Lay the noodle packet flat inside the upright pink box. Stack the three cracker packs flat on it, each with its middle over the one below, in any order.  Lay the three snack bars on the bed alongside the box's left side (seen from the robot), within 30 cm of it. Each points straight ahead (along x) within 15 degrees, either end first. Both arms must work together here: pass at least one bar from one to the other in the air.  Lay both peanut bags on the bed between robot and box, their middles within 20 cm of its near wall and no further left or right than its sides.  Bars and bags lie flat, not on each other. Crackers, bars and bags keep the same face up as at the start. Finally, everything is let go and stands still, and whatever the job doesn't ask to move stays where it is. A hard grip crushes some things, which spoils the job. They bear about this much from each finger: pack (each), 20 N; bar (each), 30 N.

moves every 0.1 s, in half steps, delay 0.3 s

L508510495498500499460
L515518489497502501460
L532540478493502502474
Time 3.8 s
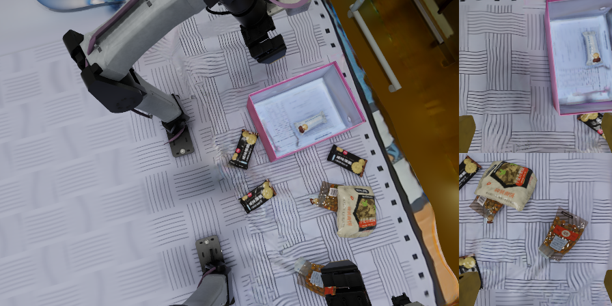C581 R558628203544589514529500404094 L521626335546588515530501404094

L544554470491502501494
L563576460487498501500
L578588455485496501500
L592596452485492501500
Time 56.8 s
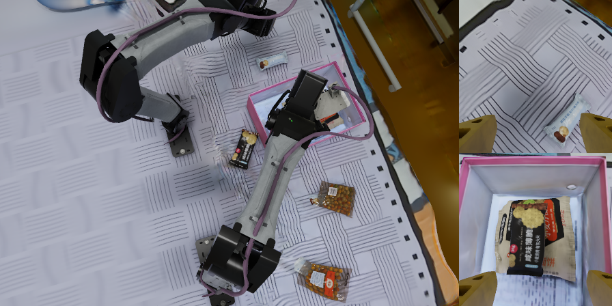C581 R553663302552577535548507413068 L519658370539574555587490451062

R374434449549446474500
R381454454549446472500
R386474458549444472500
R405508469537448476500
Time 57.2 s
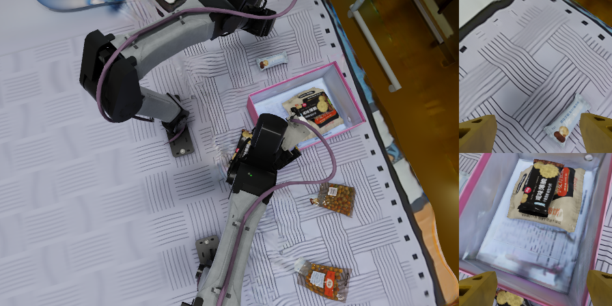C581 R534663289547572551566510425068 L519658370539574555587490451062

R420530480530452477500
R441540497520460482500
R455542506515466484500
R468526516513472488500
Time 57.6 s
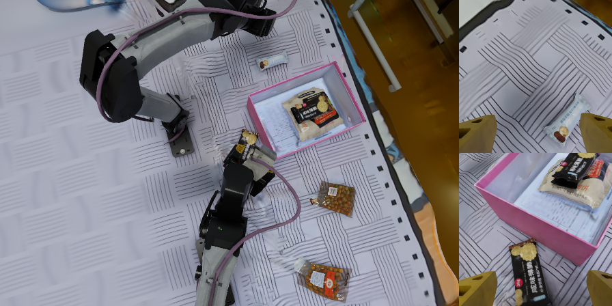C581 R515668275536559572585511449068 L519658370539574555587490451062

R474518518511476489500
R478504519512482492500
R480494518514484492500
R485484518515488495500
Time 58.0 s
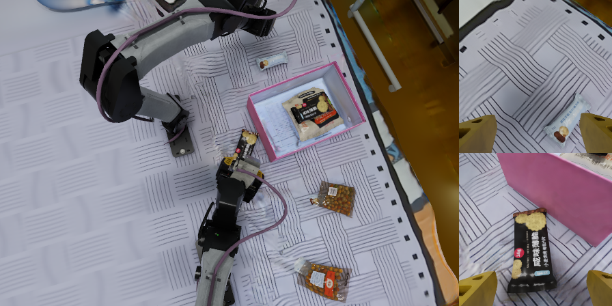C581 R510682271528560575592506461068 L519658370539574555587490451062

R487478516514490497500
R487474516514492497500
R488474515513494499500
R490476513513494499500
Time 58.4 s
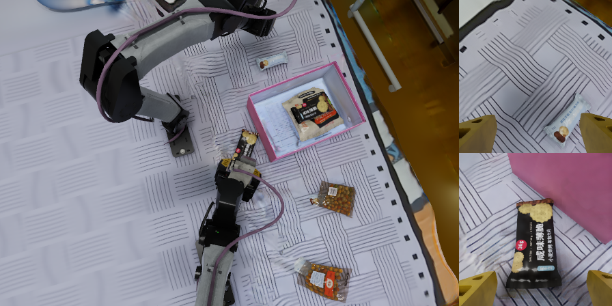C581 R508686271525561575594503466068 L519658370539574555587490451062

R490476513513494499500
R491478512511496498500
R493484508509496499500
R497490503506498500500
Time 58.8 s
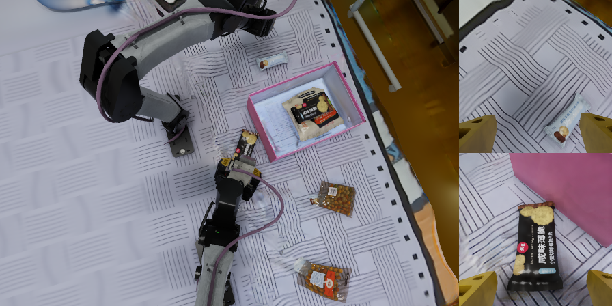C581 R508685272525559577594503467068 L519658370539574555587490451062

R500494500
hold
hold
hold
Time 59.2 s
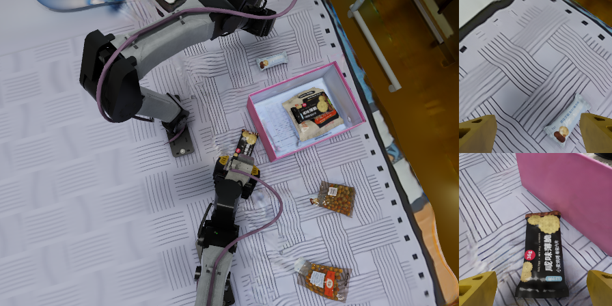C581 R507683273524556580595504469068 L519658370539574555587490451062

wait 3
R504514506493502502500
R504526512487502501500
R507550526477502504500
R512560541473502504500
R511558543474502505500
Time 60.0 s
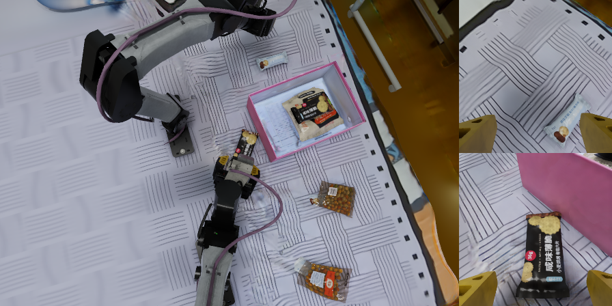C581 R507683273523557579595504469068 L519658370539574555587490451062

R510552536479502505500
R508546529483502504500
R510546525484502502500
R508540523487502501500
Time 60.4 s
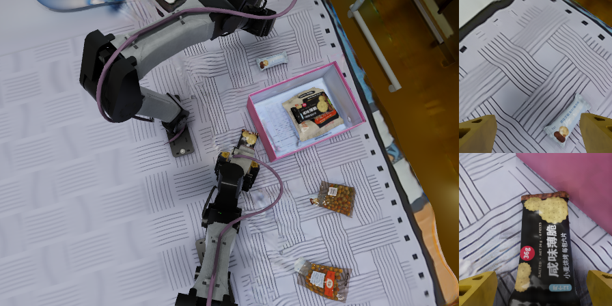C581 R508694278522568570595502468068 L519658370539574555587490451062

R508530518489502502500
R507514516496502500495
R506512507496502500495
R504512500495502502495
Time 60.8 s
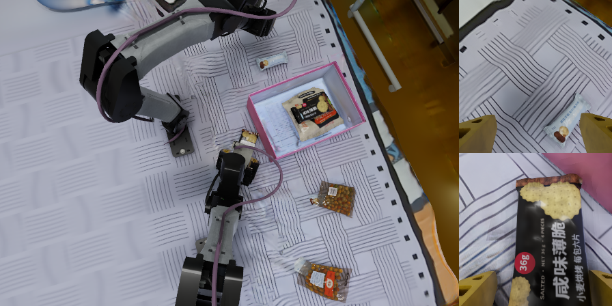C581 R508701281521574564595501468068 L519658370539574555587490451062

R503512499495502502495
R503512499495502502495
R503512499495502502495
R503512499495502502495
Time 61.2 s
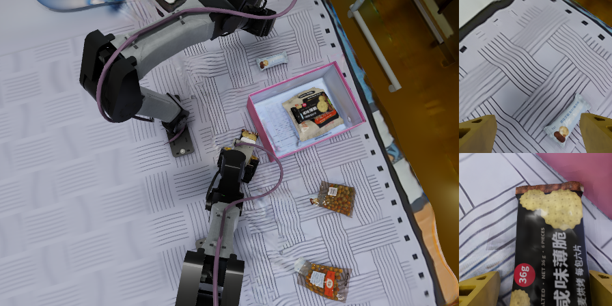C581 R509701282521574564595500468062 L519658370539574555587490451062

R501512496495502502495
R501512492494502500495
R499512491494500500495
R497512490495500502495
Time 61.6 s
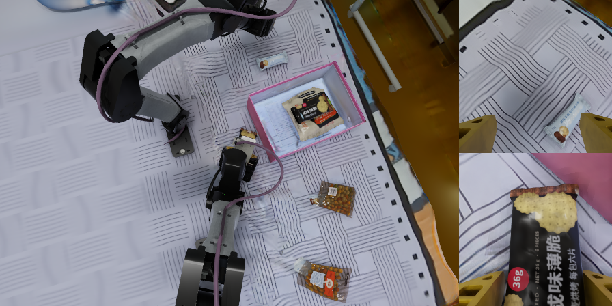C581 R509701283521574564595500468056 L519658370539574555587490451062

R497512490
R498512489
R498510489
R496498488498500499500
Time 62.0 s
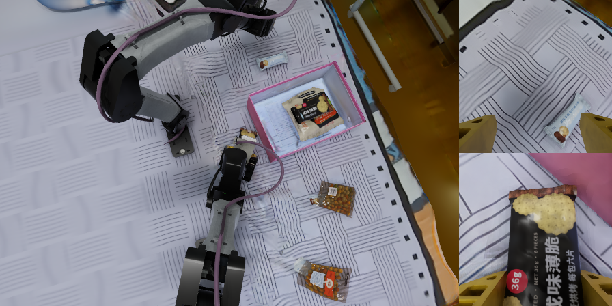C581 R509701283521574564595500468050 L519658370539574555587490451062

R494486487501500498500
R487462484510502497500
R479438483517500496500
R480422490524502494500
R482408508533500493500
R489416517533502493500
R492430516528502494500
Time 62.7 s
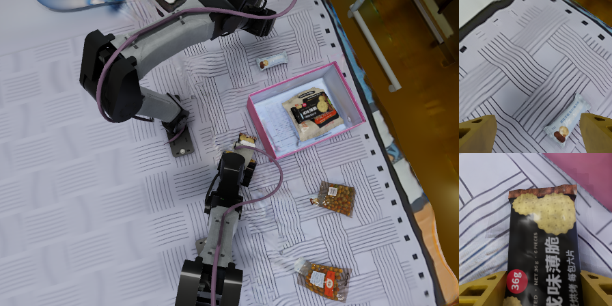C581 R507699279521575563594501467050 L519658370539574555587490451062

R495444518522502493500
R497452518520500493500
R501454520520502493500
R501454520520500493500
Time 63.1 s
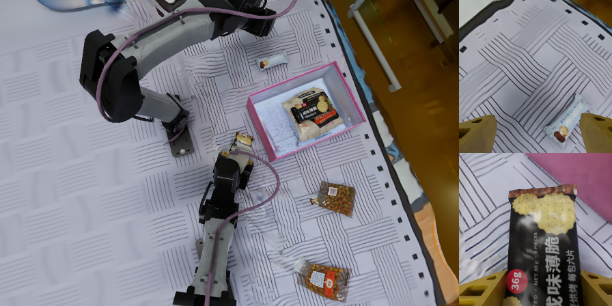C581 R505693278521570568595503467050 L519658370539574555587490451062

R500454522519500495500
R502454522519500495500
R502458522519500495500
R502468518515500495500
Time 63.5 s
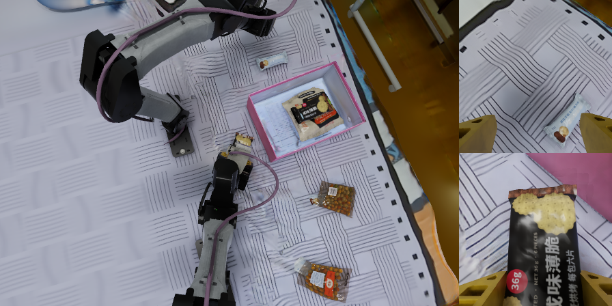C581 R505693278522570568594502467050 L519658370539574555587490451062

R501480513510500497500
R502490507
R501496503
hold
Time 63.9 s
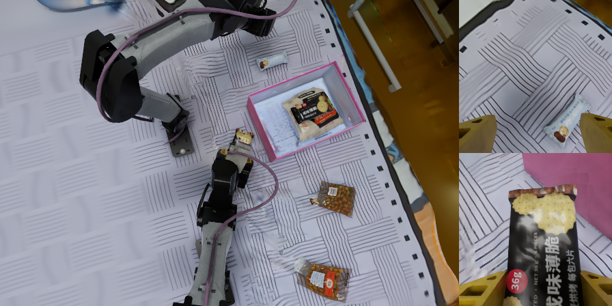C581 R505688280523565572594503467050 L519658370539574555587490451062

hold
hold
hold
R500486500504502500500
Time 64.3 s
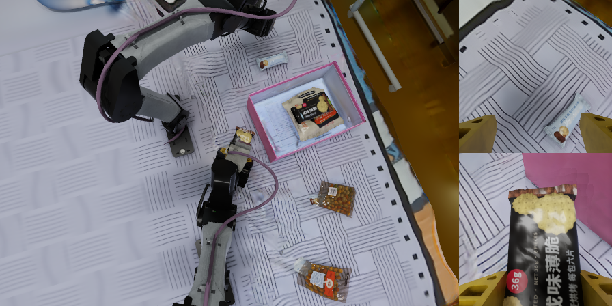C581 R505687280524564573594503467050 L519658370539574555587490451062

R502472501506504500500
R502442501514508501500
R502422501518510503500
R509392505521516506500
R519370512522522509500
R551378528512536513500
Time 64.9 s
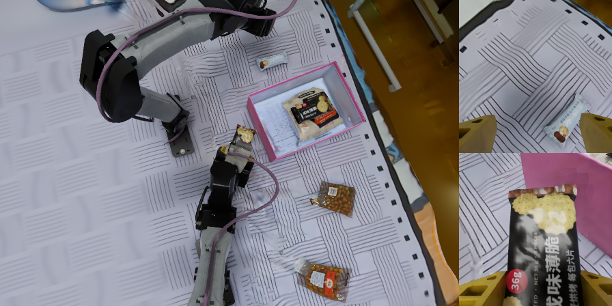C581 R505681281525559577594504466050 L519658370539574555587490451062

R581400540500548517500
R613456552484556519500
R635504555471560521500
R642538553467560519500
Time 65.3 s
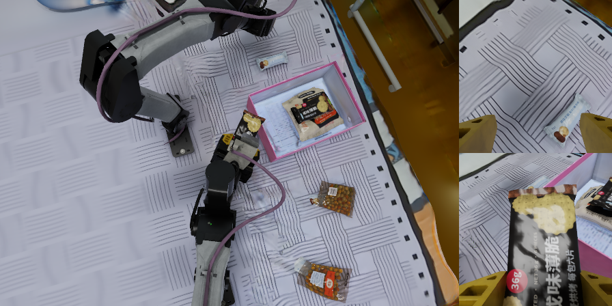C581 R509658286532546583590513458050 L519658370539574555587490451062

R640542554469558520500
R638536554476554517500
R639530556482554514500
R631552549480550514500
